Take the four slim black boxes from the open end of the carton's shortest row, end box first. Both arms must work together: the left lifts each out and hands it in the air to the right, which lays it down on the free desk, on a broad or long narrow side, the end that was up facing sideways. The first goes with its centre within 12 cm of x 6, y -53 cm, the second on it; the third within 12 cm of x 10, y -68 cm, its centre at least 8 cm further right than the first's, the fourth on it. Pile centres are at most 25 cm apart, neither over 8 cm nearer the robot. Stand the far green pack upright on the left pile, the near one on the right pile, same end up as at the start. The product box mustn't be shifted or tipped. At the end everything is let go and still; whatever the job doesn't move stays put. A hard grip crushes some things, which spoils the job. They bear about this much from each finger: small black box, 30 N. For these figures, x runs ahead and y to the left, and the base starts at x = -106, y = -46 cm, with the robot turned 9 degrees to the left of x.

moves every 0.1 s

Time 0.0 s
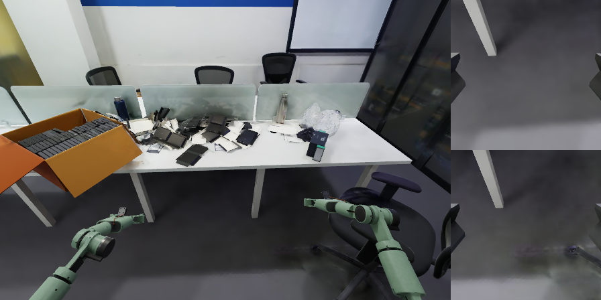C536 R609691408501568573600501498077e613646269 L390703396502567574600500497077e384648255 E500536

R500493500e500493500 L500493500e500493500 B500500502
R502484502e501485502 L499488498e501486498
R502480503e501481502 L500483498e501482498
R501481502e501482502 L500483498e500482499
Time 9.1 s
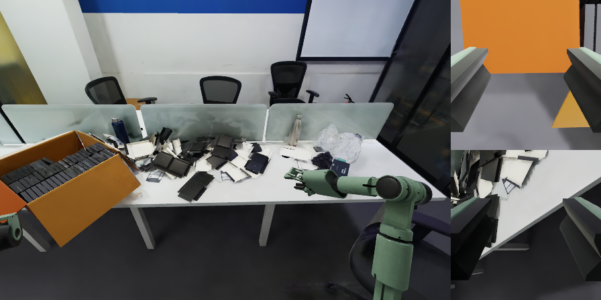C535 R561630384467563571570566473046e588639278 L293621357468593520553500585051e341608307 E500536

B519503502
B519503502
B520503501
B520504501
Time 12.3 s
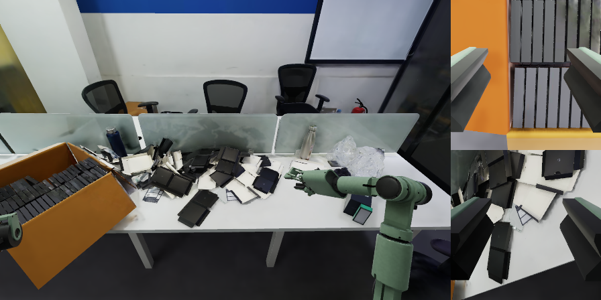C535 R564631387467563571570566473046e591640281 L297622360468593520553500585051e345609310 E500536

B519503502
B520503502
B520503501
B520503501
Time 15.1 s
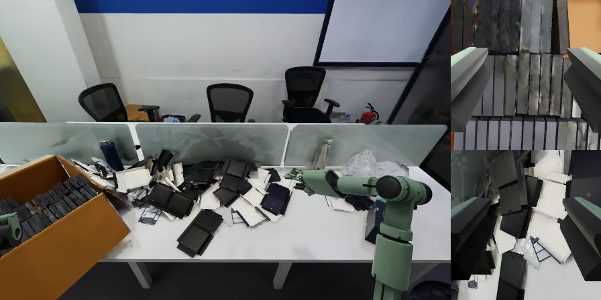C536 R563634391466563570570566474046e591643285 L296625359467593519551500586051e344612310 E500536

B519503501
B519503502
B519503502
B519503502
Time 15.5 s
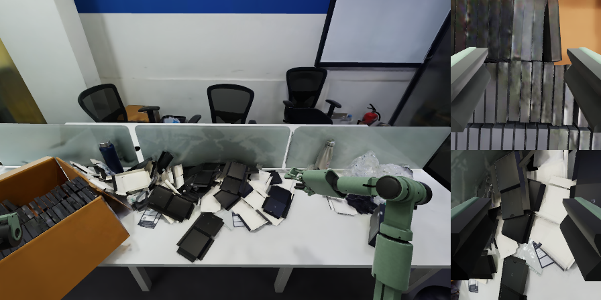C536 R562635388466563570570566474046e591643282 L295625357467593519552500586051e344613308 E500536

B515503501
B510502501
B505502500
hold
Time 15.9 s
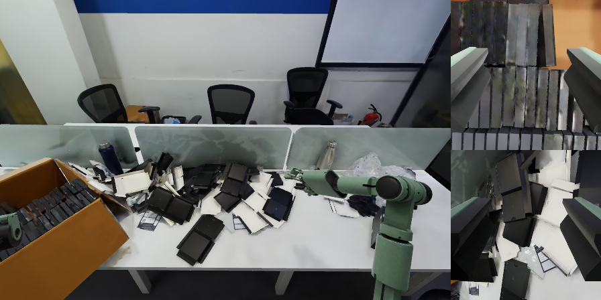C535 R562634387467563571570566473046e589642280 L295624360468593520553500585051e343611310 E500536

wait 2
L507507507499498497495
L513515515497497494495
L520523524495496490488
L525528530494495488492
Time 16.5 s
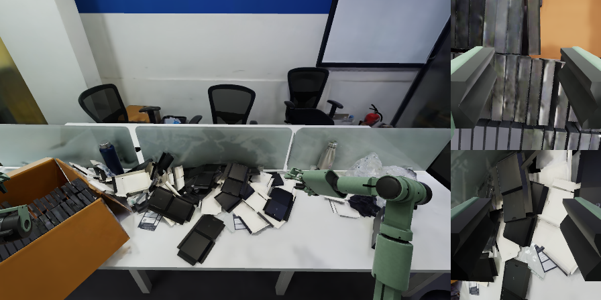C535 R562634387467563571570566473046e589642280 L300631365476596514549500587043e346610314 E500536

L515528523496496492493
L504526516498498495500
L496525509
L492524505
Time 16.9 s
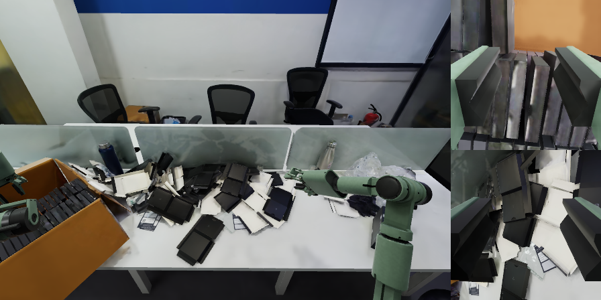C535 R562634387467563571570566473046e589642280 L302643374483598509546499589036e349609318 E500536

L495513502
L499503500
hold
hold
L497507501
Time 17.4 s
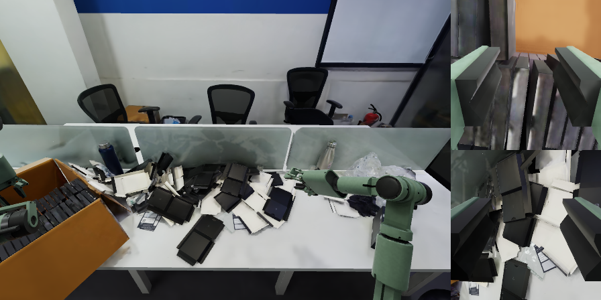C535 R562634387467563571570566473046e589642280 L301646374483598509546500589036e349610317 E500536

L493515502
L493516502499500500500
L494514502
L496510502
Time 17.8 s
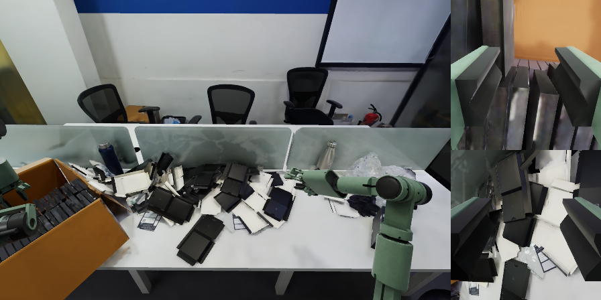C535 R562634387467563571570566473046e589642280 L299652375483598509546500589036e349611315 E500536

L497507501
L498503500
hold
hold
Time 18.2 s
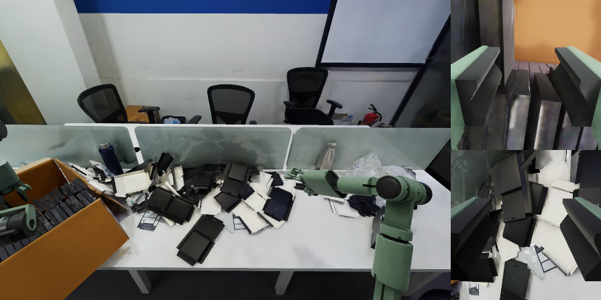C535 R562634387467563571570566473046e589642280 L298653375483598509546500589036e349612315 E500536

hold
L500501500
L500502500
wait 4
L500501500
L501502500
hold
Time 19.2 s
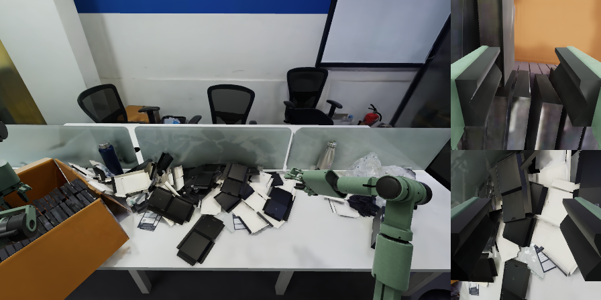C535 R562634387467563571570566473046e589642280 L298654375483598509546500589036e349612315 E500536

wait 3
L499500501
L497500501
L494500503
L492500504
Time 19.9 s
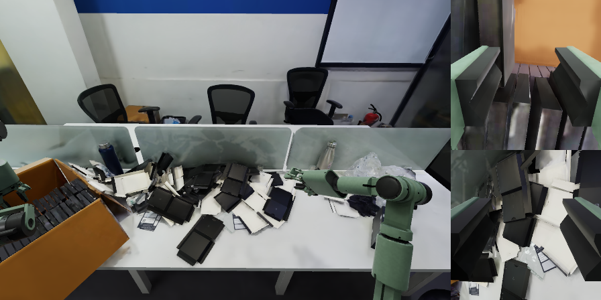C535 R562634387467563571570566473046e589642280 L297654376483598508545500589036e348611315 E500536

L492500504
L492500504
L492499505
L491499505
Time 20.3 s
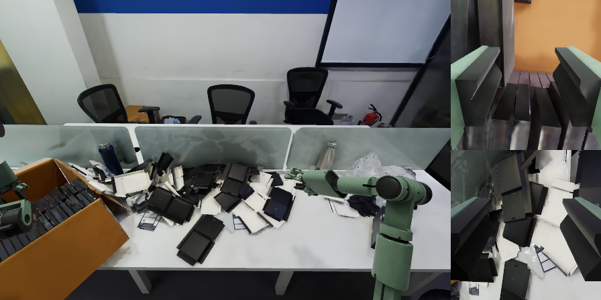C535 R562634387467563571570566473046e589642280 L293654378483598508545500589036e346608316 E500536

L491500504
L492500504
L490493503
L488487502
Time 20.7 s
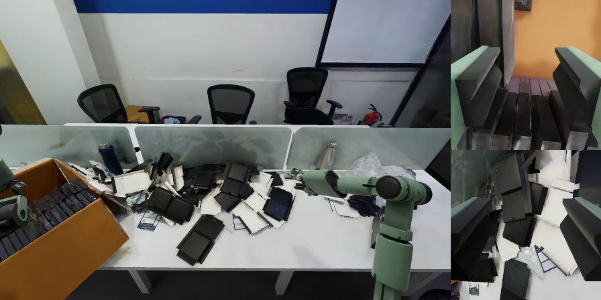C535 R562634387467563571570566473046e589642280 L290653379484598508546500589036e343605317 E500536

L475490503
L465496504
L465497504
L470498504
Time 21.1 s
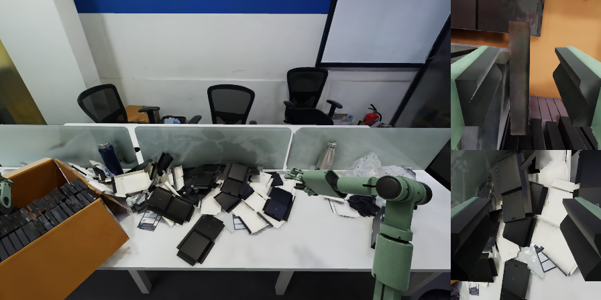C535 R562634387467563571570566473046e589642280 L277652380484598508546500589036e337596318 E500536

L483498502
L495498501
hold
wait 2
L500507500500501499493
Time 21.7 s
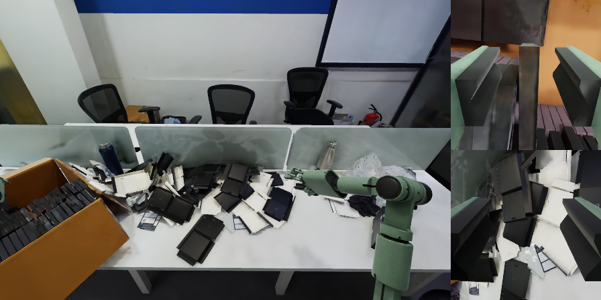C535 R562634387467563571570566473046e589642280 L274652381484598508546500589035e335593319 E500536

L501516501500502499493
L501519500499501500486
L501520500499501500492
L500511500500500500489
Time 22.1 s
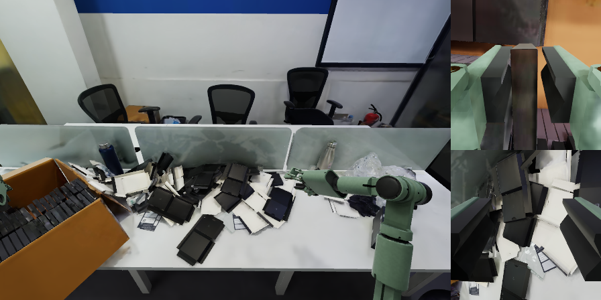C535 R562634387467563571570566473046e589642280 L274659381484598508547500588019e336595318 E500536

L500503499500500500495
L500501500500500500491
L500501500500500500495
hold
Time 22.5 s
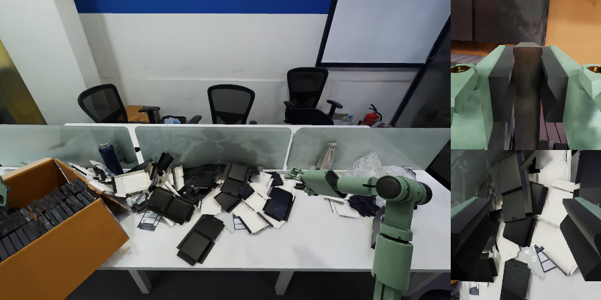C535 R562634387467563571570566473046e589642280 L274660381484598508547500588014e335595318 E500536

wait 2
L500500500500500500506
R495499499499500501500 L500490501
R491498498499500502500 L500480501
R486497497500501504500e503501498 L500463501
R482497496500502505500e504502496 L500451501
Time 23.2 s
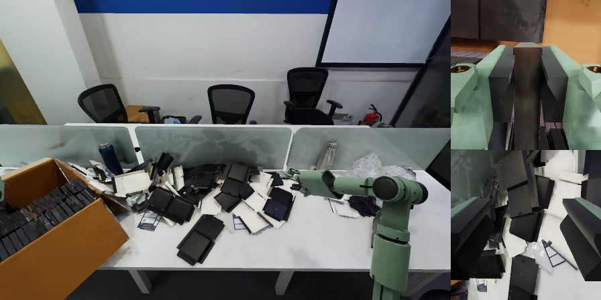C535 R557633386465562570566569472046e588642280 L275650381485599508548500588014e335591320 E500536

R479497494499501505500 L501440502
R475496493499501505500 L502434502
R473495493499502506500 L522444503504500496500
R472495493499502507500e500501495 L543457504507500491500
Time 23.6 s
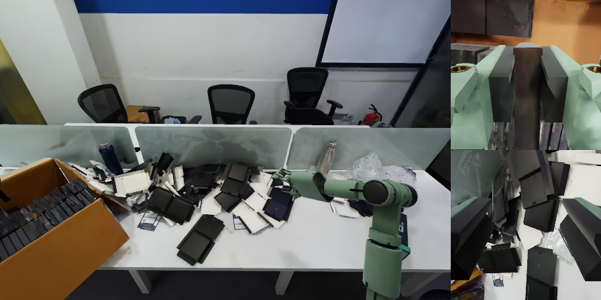C535 R547631383462560570559574469046e583642277 L281625382489599511547495588014e335583324 E500536

R471495493499502507500e507502496 L557478504508500488500
R473496493500501506500 L564492504509500487500
R472496493499502507500 L568500503509500487500
R472496493499502507500e498501496 L567500504509500487500
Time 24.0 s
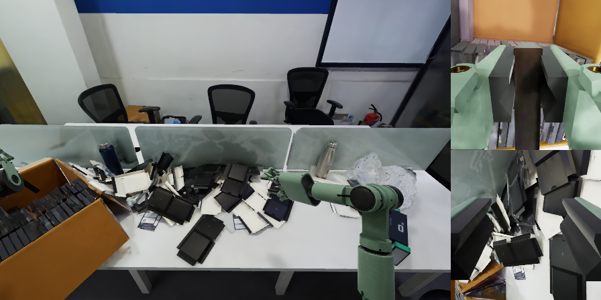C535 R535629380458556571550580466046e581643274 L308621383507597524544475586014e345592328 E500536

R471495492499502507500e505502499 L568500504509500487500
R473496493499502506500 L568499504509500487500
R473495493499502506500 L567499503509501487500
R472495493499502507500e499501497 L568498503509501486500
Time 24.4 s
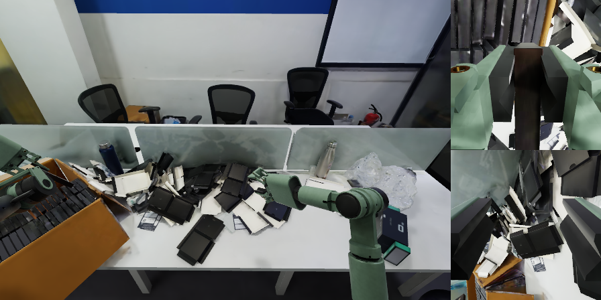C535 R523627377455553571540584463046e579643271 L337621384526589537537455581014e362601331 E500536

R472495493499502507500e506501501 L567499504509500487500
R473496493500501506500 L567500504509500487500
R473496493499501506500 L568502504509501487500
R475497494499502506500e500500500 L568503504509501487500
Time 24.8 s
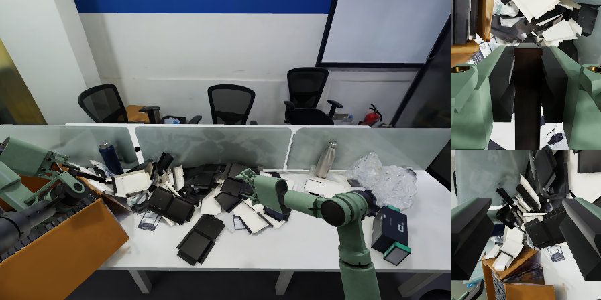C535 R511625374451549572530587461046e577643270 L365621386542577548527438574014e383609332 E500536

R478497496500501505500e509501507 L568505503508500488500e553522489
R483499498500500503500 L567506503508500488500e552524482
R484501498 L568508503508501488500
R485502498e507499512 L567510503508500489500
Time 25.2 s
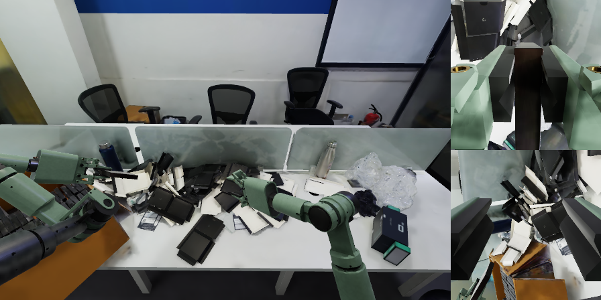C535 R504626373450548572526588460046e578643271 L394624387555561557515426566014e406618325 E500536

R485503500e513499518 L567511503508500489500
R486504502 L567513503507500489500e551526454
R487503500 L567513502507500489500e545527445
R489502500e507498512 L565515501507501489500
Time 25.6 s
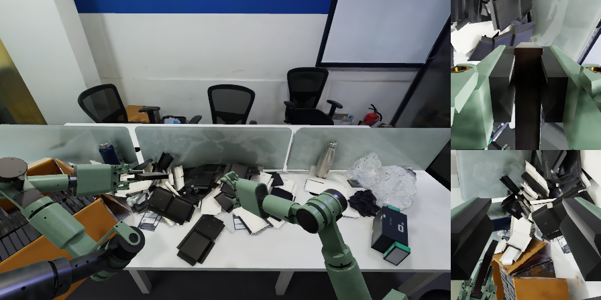C535 R498627373450548572526588460046e580643275 L422629389564544563501417556014e425629304 E500536

R494501500e513498517 L566515502507501489500
L565517500507500490500e456550396
L566521496506501490500e461531413
Re510498511 L565516500507500490500
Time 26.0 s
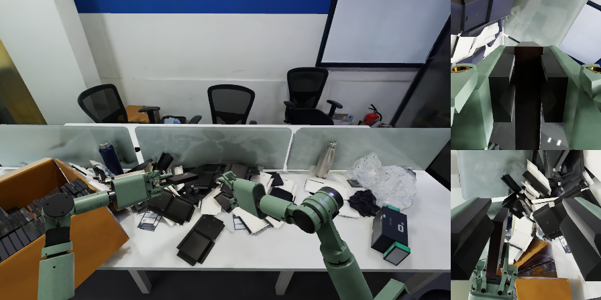C535 R497627374450547572526588460046e583642279 L450634390569526567487412547014e415645269 E500536

Re512498514 L563517500506500490500
L563517500506500489500e486503469
L551512501505500491500e487502482
L538511500504500494500
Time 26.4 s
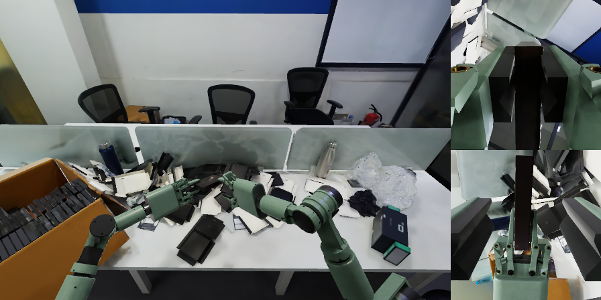C535 R497627374450547572526588461046e585642281 L474641390572510568476411539014e410647257 E500536

Re510498512 L519505501502500497500
Re509498511 L505500500e496500500
Le494500500
hold
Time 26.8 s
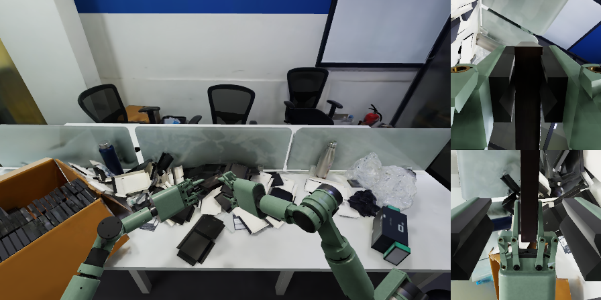C535 R497627374450547572526588461046e587642283 L478641390573509568474412539014e410647257 E500536

hold
hold
hold
hold
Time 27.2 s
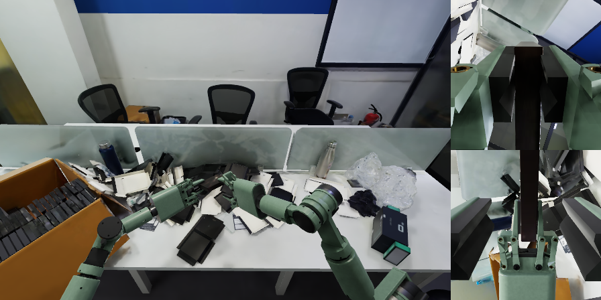C535 R497627374450547572526588461046e587642284 L478641390573509568474412539014e410647257 E500536

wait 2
R496505506500501500492
R493509513500501500492
R492510515500500500486
R491510514500500500493e504496512
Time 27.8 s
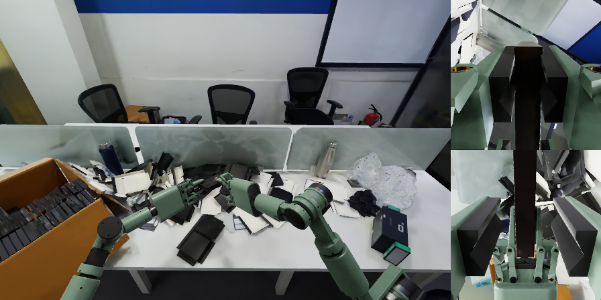C535 R494631378450548572526588460032e587641285 L478641390573508568474412539014e410647257 E500536

R491508513500500500487e504496513
R492506513500500500492
R495504507500500500489
R498501502500500500495
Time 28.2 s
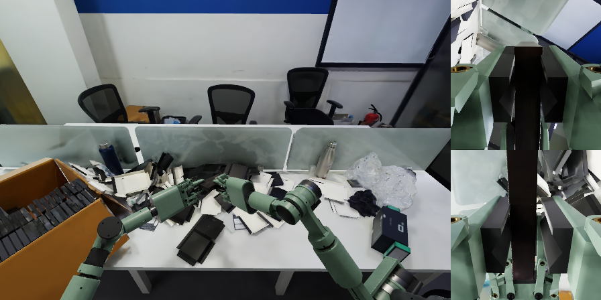C535 R491634382450548572526588460017e587640289 L478641390573509568474412539014e410647257 E500536

R500500501500500500492
R500500501500500500495e507498507
Re507498507
hold
